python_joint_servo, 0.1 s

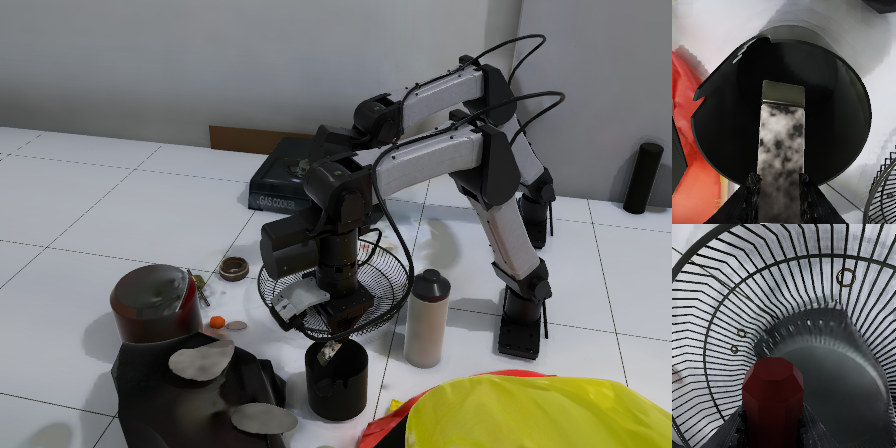R joints 44 127 114 -56 7 102, 385 169 119, 34 17 -92, -79 -47 -38, 19. L joints 46 119 114 -87 0 -1, 266 466 151, -2 -2 -100, 73 -68 0, 18. Camera 58 1126 775, 26 -81 -53, -95 -31 0
right.servo_j([0.764, 2.209, 1.996, -0.978, 0.115, 1.782])
right.gripper.move(0.019)
left.servo_j([0.807, 2.077, 1.996, -1.514, 0.004, -0.015])
left.gripper.move(0.018)

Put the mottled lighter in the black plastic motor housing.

right.servo_j([0.763, 2.214, 1.896, -0.871, 0.113, 1.779])
right.gripper.move(0.000)
left.servo_j([0.806, 2.029, 1.810, -1.344, 0.002, -0.019])
left.gripper.move(0.000)
